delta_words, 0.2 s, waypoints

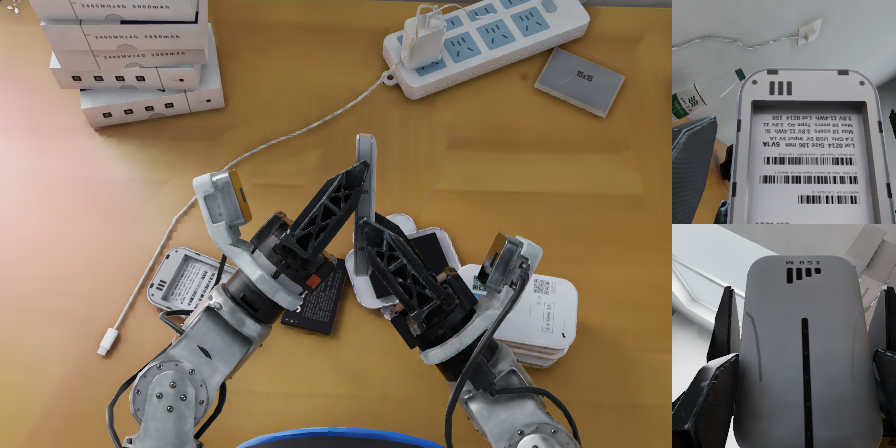R 26 561 262, -59 -40 70, 3 85 52, 63. L 17 543 296, 66 -40 64, -3 -86 -51, 78. Camera 739, 0 91 43, 100 0 0

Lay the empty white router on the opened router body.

R right 0 tipaway 0 close 14 L up 1 tipaway 0 close 3
